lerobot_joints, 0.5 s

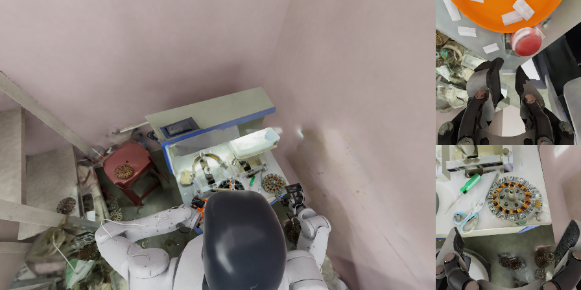R joints -109 -78 124 -134 -52 -29 62, 352 -346 153, 78 21 -59, 27 -96 1, 121. L joints 49 -39 -16 -129 41 48 -84, 199 163 30, -1 0 -100, -43 -90 0, 14. Camera 71 47 1184, 48 -1 -88, 1 -100 2
{"right_j1.pos": -108.9, "right_j2.pos": -77.8, "right_j3.pos": 124.1, "right_j4.pos": -133.7, "right_j5.pos": -51.5, "right_j6.pos": -28.5, "right_j7.pos": 62.3, "right_grip.pos": 100, "left_j1.pos": 49.1, "left_j2.pos": -39.1, "left_j3.pos": -16.0, "left_j4.pos": -129.2, "left_j5.pos": 41.3, "left_j6.pos": 47.5, "left_j7.pos": -84.2, "left_grip.pos": 12}

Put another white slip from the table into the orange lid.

{"right_j1.pos": -108.9, "right_j2.pos": -77.8, "right_j3.pos": 124.1, "right_j4.pos": -133.7, "right_j5.pos": -51.5, "right_j6.pos": -28.5, "right_j7.pos": 62.3, "right_grip.pos": 100, "left_j1.pos": 37.0, "left_j2.pos": -49.6, "left_j3.pos": -13.3, "left_j4.pos": -116.9, "left_j5.pos": 35.0, "left_j6.pos": 47.9, "left_j7.pos": -85.9, "left_grip.pos": 0}
